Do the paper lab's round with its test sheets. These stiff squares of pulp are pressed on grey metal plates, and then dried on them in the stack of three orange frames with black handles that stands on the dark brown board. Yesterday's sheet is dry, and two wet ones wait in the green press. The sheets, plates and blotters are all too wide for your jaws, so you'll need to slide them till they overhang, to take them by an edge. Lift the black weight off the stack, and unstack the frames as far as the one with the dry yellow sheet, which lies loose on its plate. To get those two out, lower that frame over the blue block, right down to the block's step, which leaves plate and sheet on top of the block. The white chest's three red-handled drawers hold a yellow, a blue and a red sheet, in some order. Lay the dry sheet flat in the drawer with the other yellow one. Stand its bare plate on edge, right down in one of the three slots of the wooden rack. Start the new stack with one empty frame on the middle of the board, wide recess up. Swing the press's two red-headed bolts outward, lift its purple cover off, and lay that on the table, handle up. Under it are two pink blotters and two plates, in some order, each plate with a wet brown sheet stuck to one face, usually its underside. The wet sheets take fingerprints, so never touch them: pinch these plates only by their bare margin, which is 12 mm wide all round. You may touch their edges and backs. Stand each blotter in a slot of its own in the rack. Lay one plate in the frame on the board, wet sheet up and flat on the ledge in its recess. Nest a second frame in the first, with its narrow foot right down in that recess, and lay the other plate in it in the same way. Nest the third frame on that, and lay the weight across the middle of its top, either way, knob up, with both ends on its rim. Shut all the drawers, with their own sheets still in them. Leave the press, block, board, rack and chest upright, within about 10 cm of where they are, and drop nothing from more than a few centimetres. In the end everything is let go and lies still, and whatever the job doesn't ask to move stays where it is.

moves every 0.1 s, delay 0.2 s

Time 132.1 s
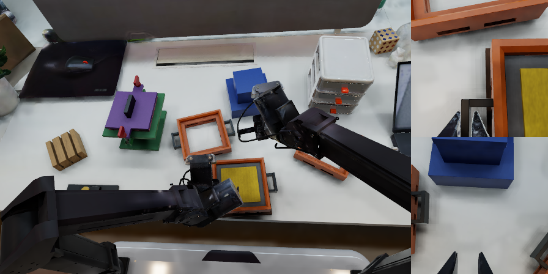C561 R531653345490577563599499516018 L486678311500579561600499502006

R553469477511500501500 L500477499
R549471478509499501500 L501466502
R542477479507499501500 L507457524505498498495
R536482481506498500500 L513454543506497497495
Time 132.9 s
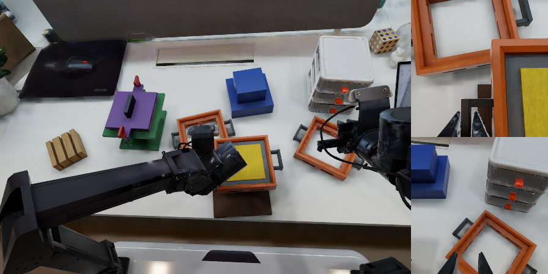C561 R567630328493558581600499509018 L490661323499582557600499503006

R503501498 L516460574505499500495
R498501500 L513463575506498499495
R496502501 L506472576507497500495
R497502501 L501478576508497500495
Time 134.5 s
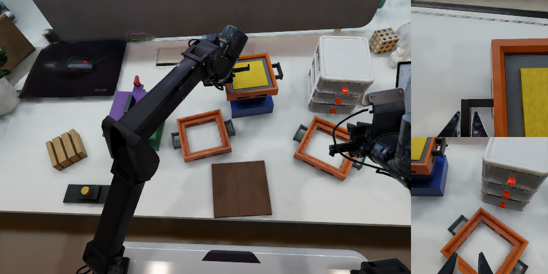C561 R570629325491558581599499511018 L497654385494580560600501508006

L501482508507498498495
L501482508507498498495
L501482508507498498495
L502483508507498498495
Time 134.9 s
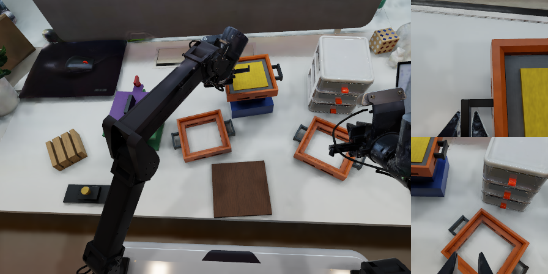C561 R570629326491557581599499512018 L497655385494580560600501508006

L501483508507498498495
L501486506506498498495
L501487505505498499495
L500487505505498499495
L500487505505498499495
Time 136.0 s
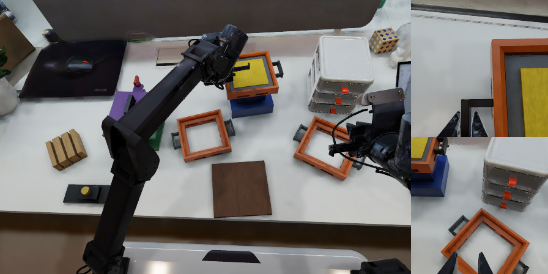C561 R570629326491557581599499512018 L497653386494579561600500509006

L501487505505498498495
L501486505505498498495
L501487505505498498495
L501487505505498498495
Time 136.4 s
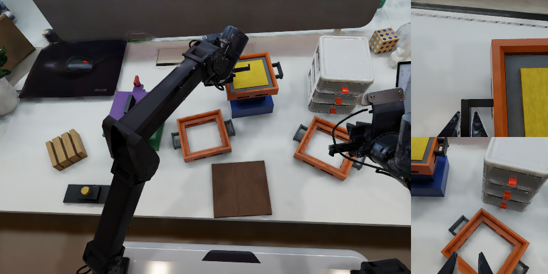C561 R570629326491557581599499512018 L497654386494579561600501509006

L501488505505498499495
L501488505505498499495
L501493505503499498495
L501500504501499499495
L502508504
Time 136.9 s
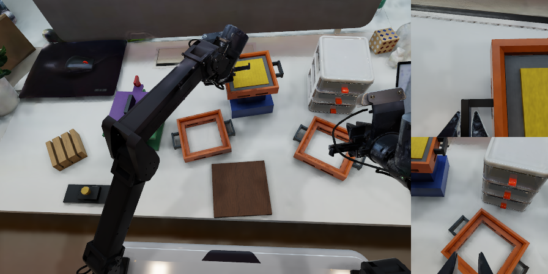C561 R570629326491557581599499512018 L497653386494579562600500509006

L502514504500499499495
L502515505
L502511507504499497495
L502511506504499498495
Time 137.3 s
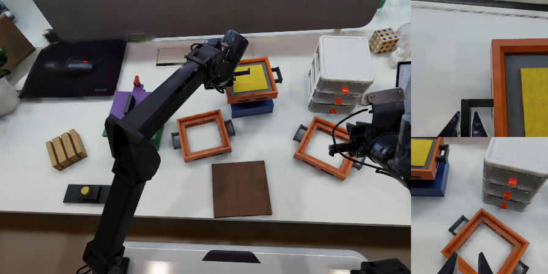C561 R570629326491557581599499512018 L497659386494581559600502508006

L503506506505499498495
L503505506505499498495
L502507505504499498495
L501504505504499498495
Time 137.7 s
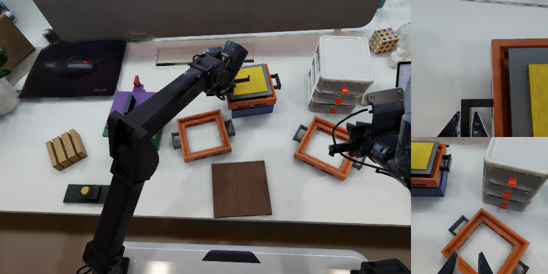C561 R570629326491557581599499512018 L497667386494581558600501508006

L501502504503499499495
L500500503
L500500502
L500499502
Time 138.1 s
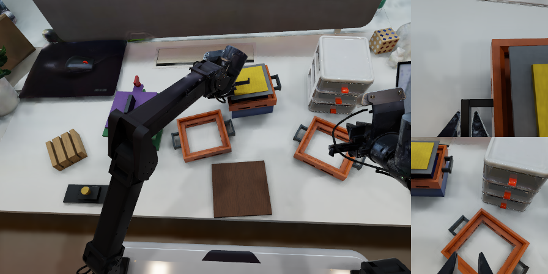C561 R570629326491557581599499512018 L498670387495580560600499509006

L500499502
hold
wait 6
L500499501501499500514
L500500501501500500509
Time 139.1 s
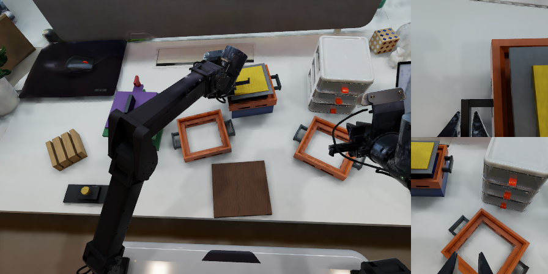C561 R570629326491557581599499512018 L498670387495580560600499509006

L500500500501500500506
L499501498
L499501498
L499500498
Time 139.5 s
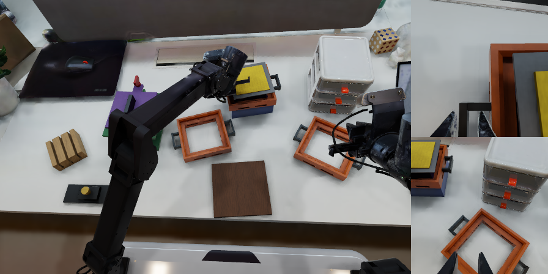C561 R570629326491557581599499512018 L498670388495578562599498510014

L499495496
L498491494498501501500
L495477489
L491465484
L491472464497500500500
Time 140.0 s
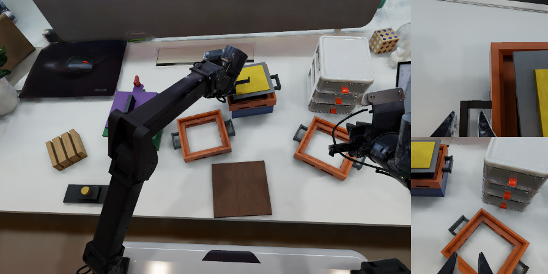C561 R570629326491557581599499512018 L498669388495579562599498510014

L492488446495499499500
L500508436493498499500
L507516438493496499500
L518518453494495499500
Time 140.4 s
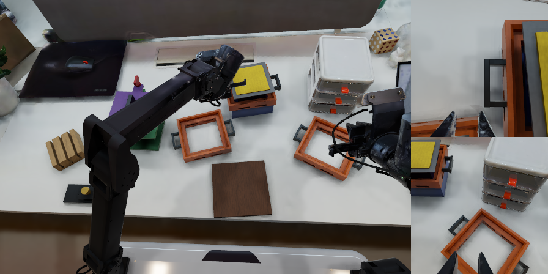C561 R570629326491557581599499512018 L494660373495581559599498511014

L525518466494495500500
L524516480495495501500
L520516487495496502500
L512511493496497502500
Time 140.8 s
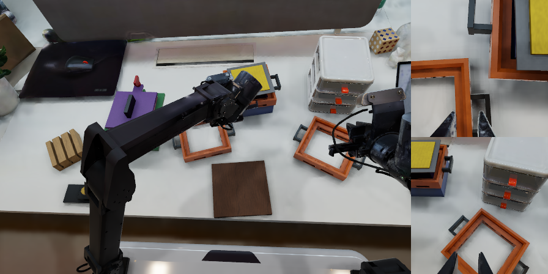C561 R570629326491557581599499512018 L502665357495584553599496516014

L506507495497498502500
L500505496498499503500
L497504496498500503500
L496503496498500503500
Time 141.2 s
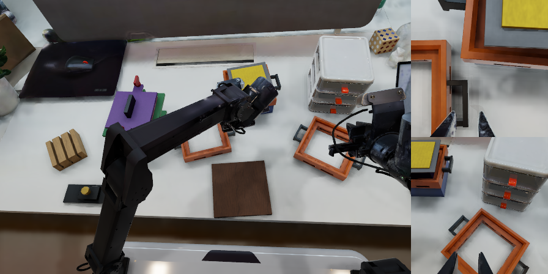C561 R570629326491557581599499512018 L508668355494586551598496519014

L496503497498500503500
L496503497499500503500
L495503497499500503500
L495503497499500503500
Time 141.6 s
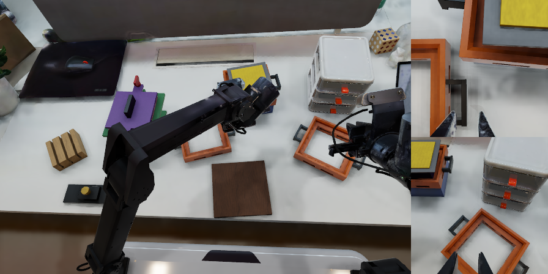C561 R570629326491557581599499512018 L509668355493586551598496520014

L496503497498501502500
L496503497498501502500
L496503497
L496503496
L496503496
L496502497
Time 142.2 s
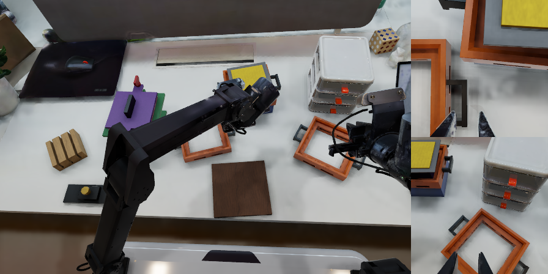C561 R570629326491557581599499512018 L508668355493586551598496520014

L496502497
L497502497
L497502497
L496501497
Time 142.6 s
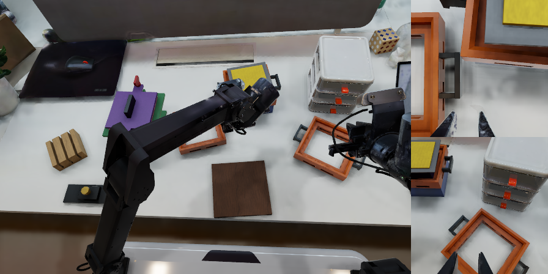C561 R570629326491557581599499512018 L508669355493586551598497520014

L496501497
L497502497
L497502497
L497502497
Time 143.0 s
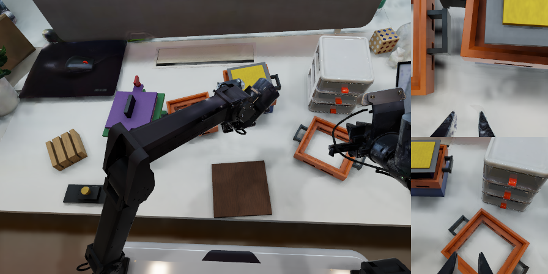C561 R570629326491557581599499512018 L508669355493586551598497520014

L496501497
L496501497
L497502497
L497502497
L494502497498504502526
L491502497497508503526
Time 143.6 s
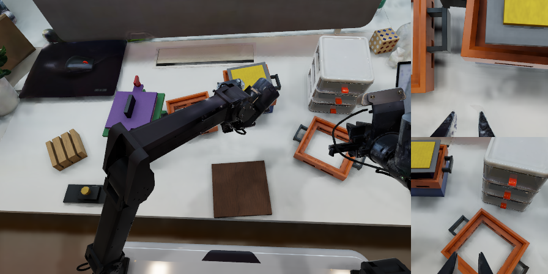C561 R570629326491557581599499512018 L508669355492586551598497520014

L486500498495519504516
L482499499494527504500
L478499500494533505500
L479500500493535505500
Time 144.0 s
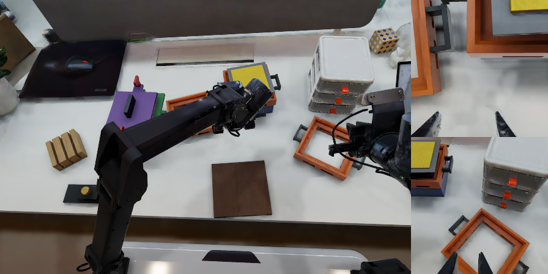C561 R570629326491557581599499512018 L504670354496588548600501506039

L479501499493537505500
L479502497492538505500
L479502496492538506500
L479502495492538506500
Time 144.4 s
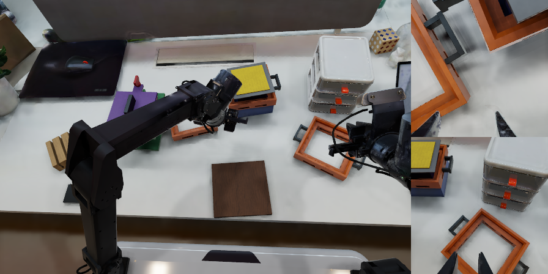C561 R570629326491557581599499512018 L495670356509591539594505467039

L478502493492538506500
L477501493492538505500
L478500494492538504500
L478502493491538504500
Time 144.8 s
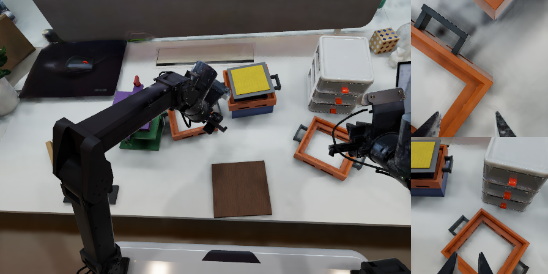C561 R570629326491557581599499512018 L486670356517595525571506430039

L482505492491533504500
L486505491492528504500
L491503492494520502500
L494502492495515501500
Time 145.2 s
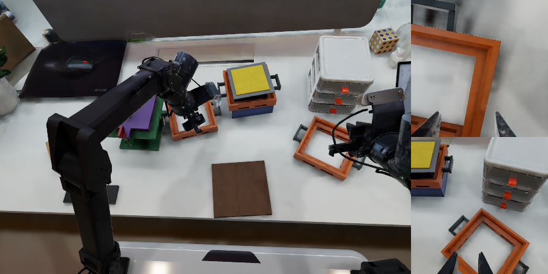C561 R570629326491557581599499512018 L478670357518598511537503407039

L497502493496508500500
L500502494496504499500
L502502494497502498500
L502502494497502498500
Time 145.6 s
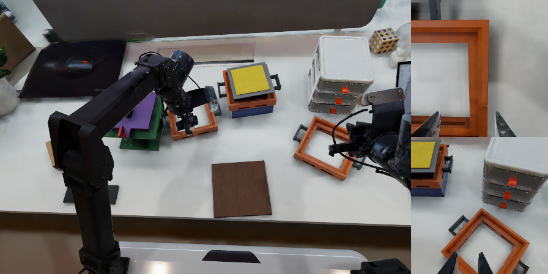C561 R570629326491557581599499512018 L475670357517598506523502403039

L501502495497501499500
L501501495497501499500
L501501495497501499500
L501502495497501499500
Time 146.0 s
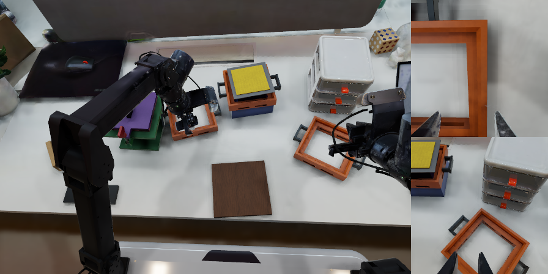C561 R570629326491557581599499512018 L475670357517598505522501402039

L501502495497501499500
L501502495497501499500
L501502495497501499500
L501502494497501499500
L501502494497501499500
L501501496
L501501496
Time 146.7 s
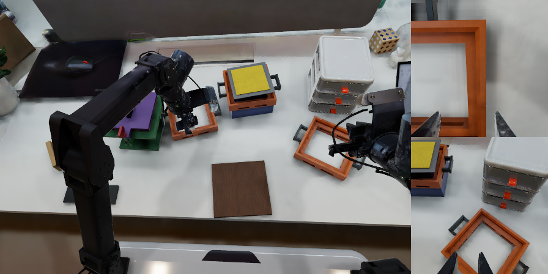C561 R570629326491557581599499512018 L475670356517598504522501402039

L501501496
L501501496
L501501497
L501501497
L502501496
L501501496
L502501496
L502501496
L501501496
L501501496
L502507496
L503512496
L504522496
L505529497
L505529497
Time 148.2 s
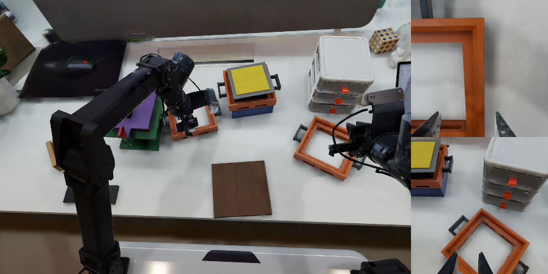C561 R570629326491557581599499512018 L475672356517598504522500402039

L505525498
L505517499
L504513498
L503507497
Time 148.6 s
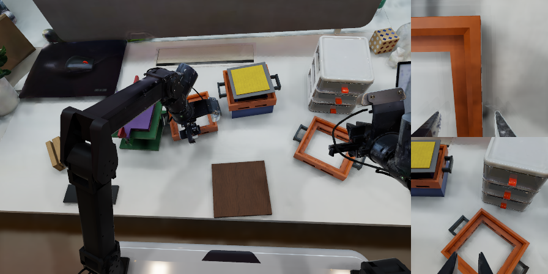C561 R570629326491557581599499512018 L476682356517598503521500402039

L503504497
L503503496
L502502496
L502502496
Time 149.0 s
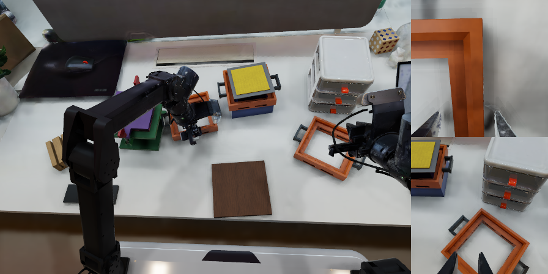C561 R570629326491557581599499512018 L477684356517598504521500402039

L502502496
L502502496
L502502496
L502502496
L502502496
L502502497
L501501498
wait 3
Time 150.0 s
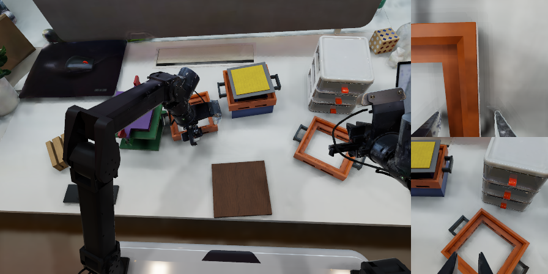C561 R570629326491557581599499512018 L477685355518598503521499402039

hold
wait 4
L500500500500500500460
L500500500501500500460
L500500500501500500474
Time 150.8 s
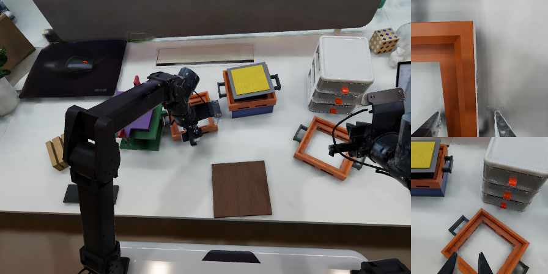C561 R570629326491557581599499512018 L477685355518598502521498402033

L500500500500500500480
L500500500500500500480
L500500500500500500480
hold
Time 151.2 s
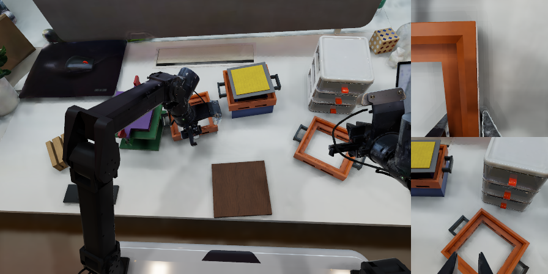C561 R570629326491557581599499512018 L477685355518598503521499402021

hold
L500494500
L500488499
L501485486
L503483474
L508483461502501499490
L512486456503502499490
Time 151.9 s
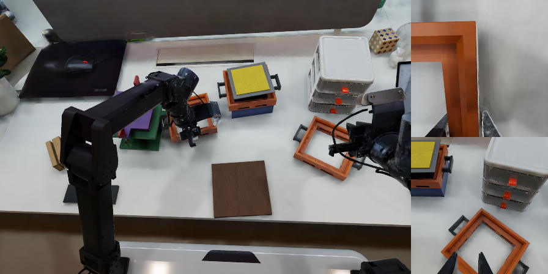C561 R570629326491557581599499512018 L477683351517598500521497402021

L522487449503506500490
L532486445503509500490
L540481445503510499490
L542478447502509499490
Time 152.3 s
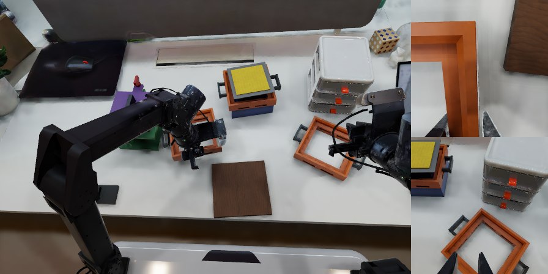C561 R570629326491557581599499512018 L482678331518598499515496401021

L542483449502506500490
L542491449502503501490
L539497457
L535499463
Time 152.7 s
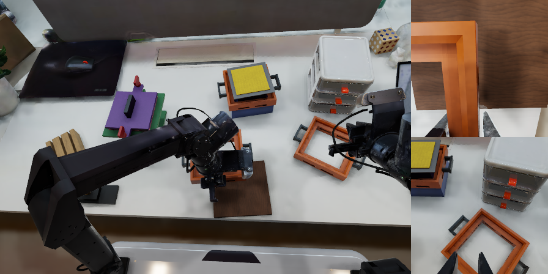C561 R570629326491557581599499512018 L497672308518598497502497400021

L527506476503498499490
L520510485503498499490
L511512495503498499490
L505511502503498500490
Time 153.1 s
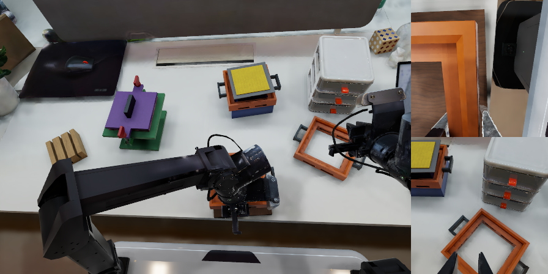C561 R570629326491557581599499512018 L509673293518598497501497400021

L503506505
L502501505
L501499504
L501499504
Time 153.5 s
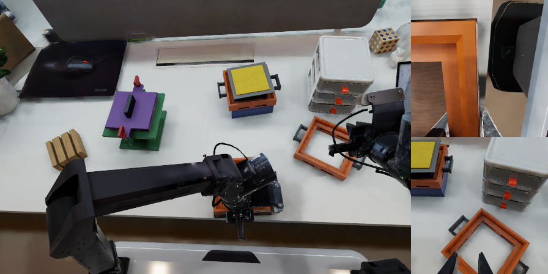C561 R570629326491557581599499512018 L510677292518598497503497400021

L501499504
L501499504
L501499504
L501499504
L501499503
L501499502
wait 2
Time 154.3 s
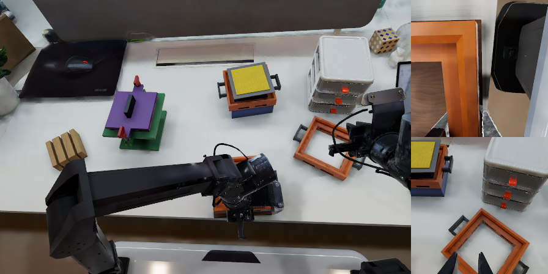C561 R570629326491557581599499512018 L510677292518598499503499400021

L500506501
L500513502
L500515502
L500514503
L500508502
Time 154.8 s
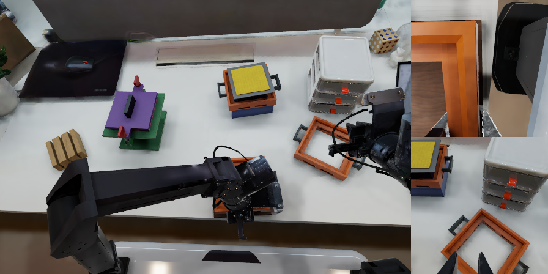C561 R570629326491557581599499512018 L510679292518598499503499400021

L500504502
L500502501
L500502501
L499502501
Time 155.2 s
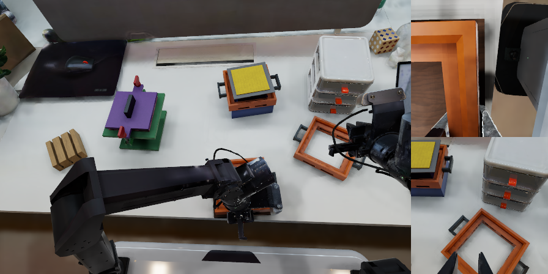C561 R570629326491557581599499512018 L511682293519598500503499400021

L499502501
hold
hold
hold
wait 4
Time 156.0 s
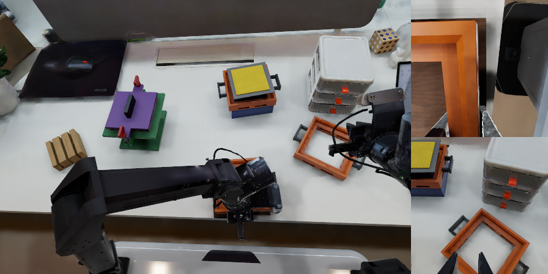C561 R570629326491557581599499512018 L510682293518598500503499400021

R500500500500500500517 L500500500500500500518
R500500500500500500517 L500500500500500500518
R500500500500500500510 L500500499500500500515
hold
hold
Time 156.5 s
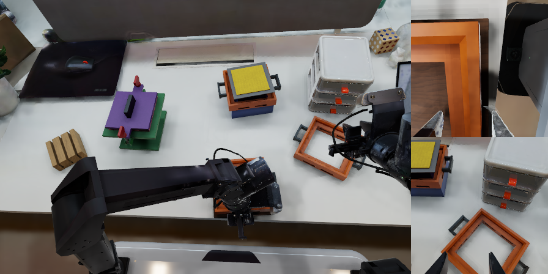C561 R570629326491557581599499512035 L511682293518598500503500400036

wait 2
R501502505501501500500 L499495499
R503505510501502500500 L499490499
R507511523502505500500 L499479499
R511514533503508500500 L499471499
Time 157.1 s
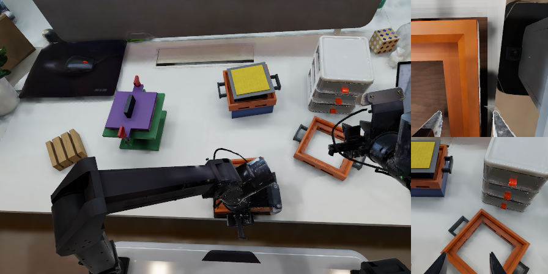C561 R570629327491557581599499512035 L510682293518598500503500400037

R515519545504511500500 L498469499
R518521552505513501500 L497472498
R518520551506513501500 L497481498
R517516546506512501500 L497487498
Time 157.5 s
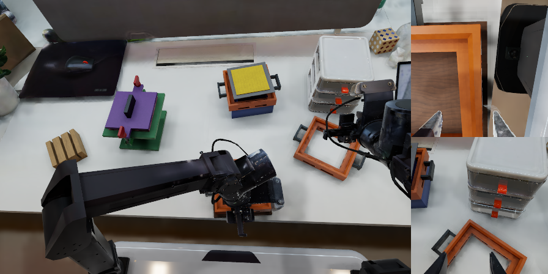C561 R574637339499557582600498502035 L510672293519598500503500400037

R514510537506510500500 L498493498
R511507531505509500500 L499496499
R508500522505506500500 L500497500
R506498515504505500500 L501497500
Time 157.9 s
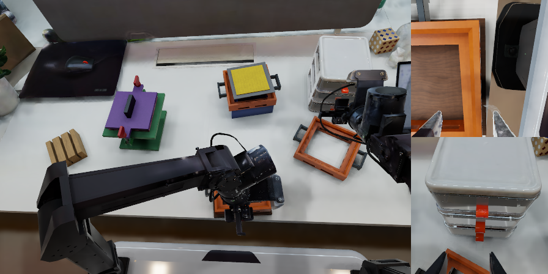C561 R580646354510554583599498489035 L509668293518598500503500400037

R504496508503503500500 L501497500
R503496504 L501498500
R502496502
R501496502
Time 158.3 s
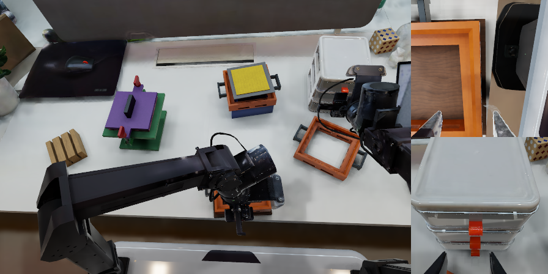C561 R582648359514552584599498485035 L509668293518598500503500400037

R501496501
R502497501
R502497501
R502496501
R502497501
R502497501
R501496501
R501496501
R501497501
R501497501
R502497501
R502496501
R502497501
R501497501
R501496501
R502497501
R502497501
R501497501
R501496501
R502497501
R502497501
R502500504
R503503507
R504510513
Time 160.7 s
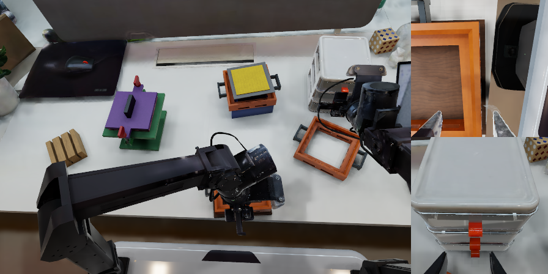C561 R582647359514551585599499485035 L510668293518598500503499400037

R505514518
R503512520
R502506520
R501501515
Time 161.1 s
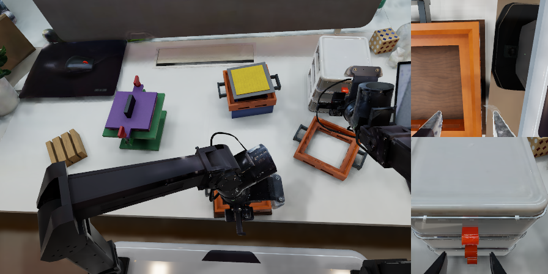C561 R584653362515552584599499483035 L510668293518598500503499400037

R500500511
R500498506
R500497504
R500496503
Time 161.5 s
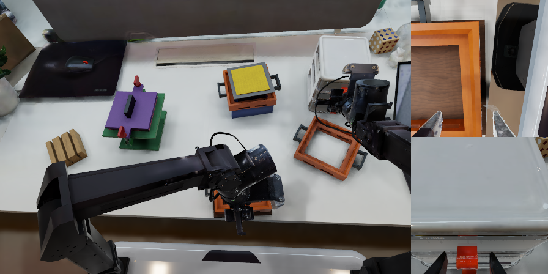C561 R585656368515552584599499483035 L510668293518598500503499400037

R500496502
R500496502
R499496502
R499496502
R500496501
R500496502
R500497502
R500497501
R499496502
R499496502
R500496501
R500497501
R500497502
R500496502
R500496502
R500497501
R499496501
R499496502
R500497502
R500497501
R500496502
R500496502
R500497501
R500497501
R500496502
R500496502
R499497501
R499496502
R500496502
R500496501
R500497501
R500497502
R500496502
R499496502
R499497501
R500497501
R500497502
R500496502
R500496501
R500497501
R500497502
R499496502
R499496502
R500497502
R500496501
R500496502
R500497502
R500497501
R499496502
R499496502
R500497501
R500495502
R500493503
R499493503
R499494502
R500495502
